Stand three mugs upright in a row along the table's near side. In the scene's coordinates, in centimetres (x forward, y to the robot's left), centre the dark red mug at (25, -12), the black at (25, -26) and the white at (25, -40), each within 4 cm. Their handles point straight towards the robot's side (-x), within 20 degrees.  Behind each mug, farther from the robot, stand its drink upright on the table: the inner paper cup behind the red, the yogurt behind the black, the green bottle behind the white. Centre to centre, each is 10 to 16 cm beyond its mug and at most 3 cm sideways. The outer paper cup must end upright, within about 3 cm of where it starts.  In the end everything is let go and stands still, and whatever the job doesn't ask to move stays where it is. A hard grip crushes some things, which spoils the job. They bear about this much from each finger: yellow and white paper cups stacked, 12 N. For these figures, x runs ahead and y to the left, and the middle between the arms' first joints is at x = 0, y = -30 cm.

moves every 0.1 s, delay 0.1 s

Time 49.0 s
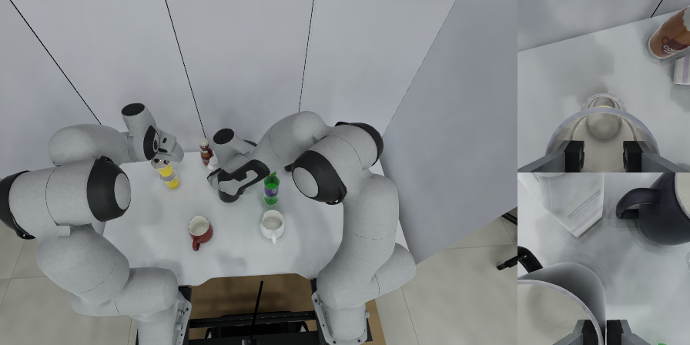C558 R474754394505600502582495556006e541629333 L402735406500600500598500479029e411618309

R512497485503471498494 L500500501500500500507
R511497484503471499494 L500500501500500500507
R510498483502471499494 L500500501500500500507
R509498483502471498494 L500501500500500500507
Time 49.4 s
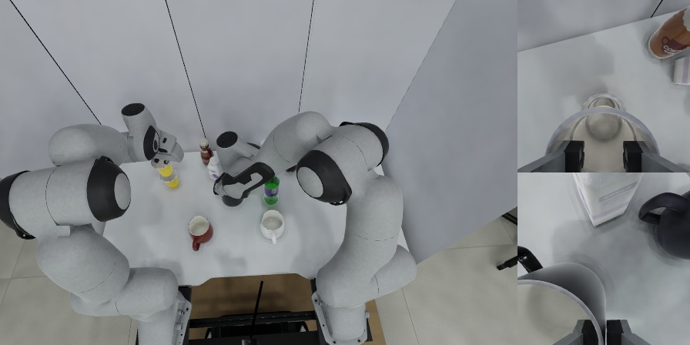C558 R475753391503600504564495577006e543627332 L402735406500600500598500479029e411618309

R508498483503471498494 L500501500500500500507
R506498482503470498494 L500501500500500500507
R505498481503470499494 L500501500500500500507
R504498480502470499494 L500501500500500500507
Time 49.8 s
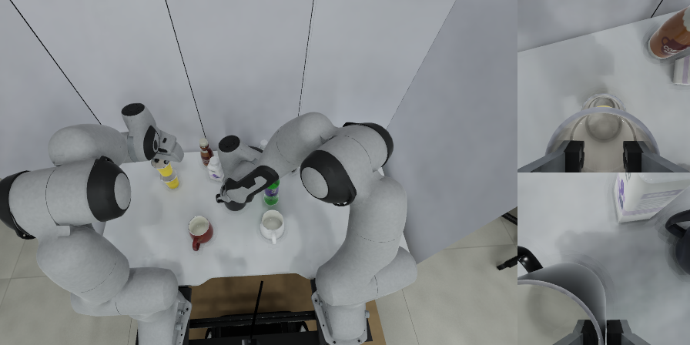C558 R476753388502600505539495592006e544626331 L402735406500600500598500479029e411618309

R504498480502471499494 L500501500500500500507
R503498480502471498494 L500501500500500500507
R502498479503471498494 L500501500500500500507
R500498478503471498494 L500500500500500500507
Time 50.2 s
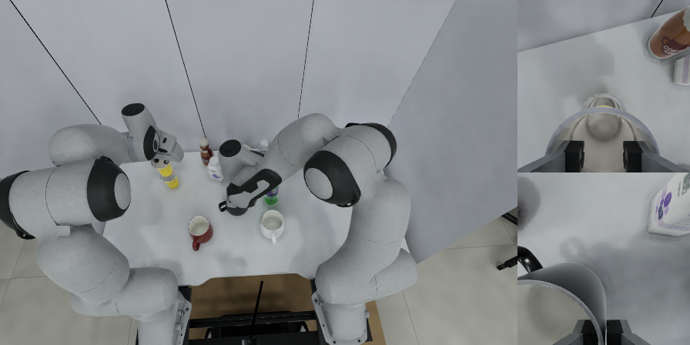C558 R475753383500600505512495599006e546625330 L402736406500600500598500479029e411618309

R499498477503471499494 L500500501500500500507
R499498476503471499494 L500500501500500500507
R499498475503470499494 L500500501500500500507
R499499475503470499494 L500500501500500500507
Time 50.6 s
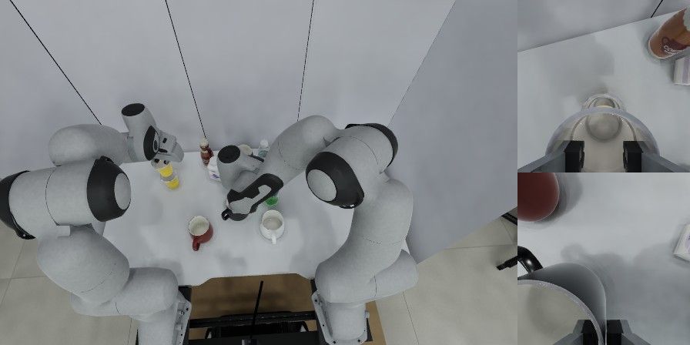C558 R473753378498600505484495599006e546624329 L402736406500600500598500479029e411618309

R498499474503471499494 L500500501500500500507
R497498473503471498494 L500500501500500500507
R496498473503471498494 L500500501500500500507
R496498472503471499494 L500500501500500500507
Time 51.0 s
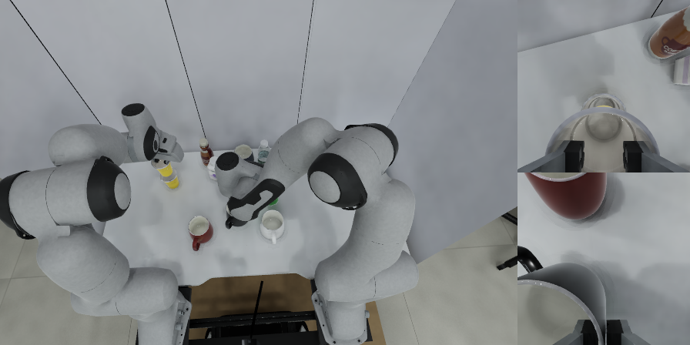C558 R471753371496600504457494590006e547624328 L402736406500600500598500479029e411618309

R495498472503471499494 L500500500500500500507
R496498471503471499494 L500500500500500500507
R495498471503470499494 L500500500500500500507
R496502474503474499494 L500500500500500500507
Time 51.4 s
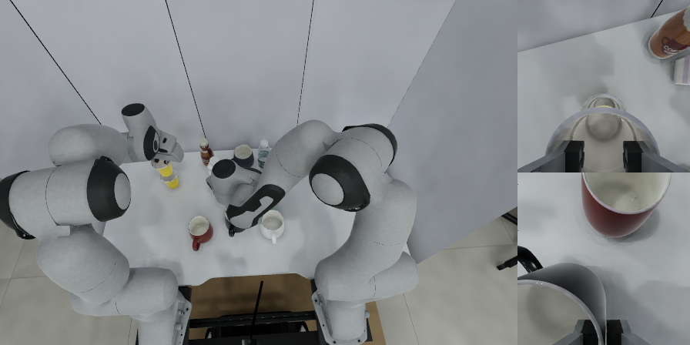C558 R467753363494600503433494574006e546623327 L402736406500600500598500479029e411618309

R498506478503478499494 L500500500500500500507
R501506484503484499494 L500500500500500500507
R502510489502490500494 L500500500500500500507
R501512492502493500494 L500500500500500500507
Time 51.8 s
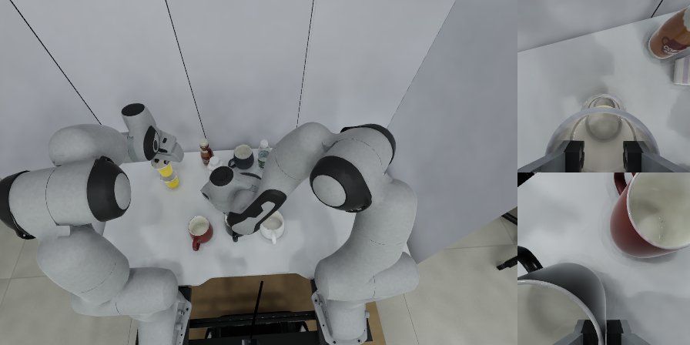C558 R466754358494600503420493560006e546623327 L402736406500600500598500479029e411618309

R500514494501495500494 L500500500500500500507
R499516494501497500494 L500500500500500500507
R498515493 L500500500500500500507
R497516493 L500500500500500500507
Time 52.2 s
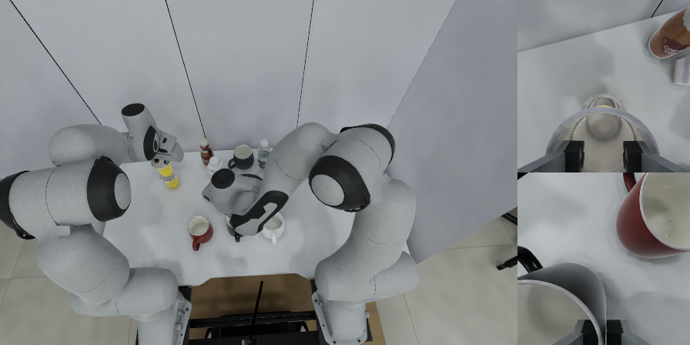C558 R467756358494600505418493557006e546623327 L402736406500600500598500479029e411618309

R496516493 L500500500500500500507
R496515494 L500500500500500500507
R496513494 L500500500500500500507
R495511495 L500500500500500500507
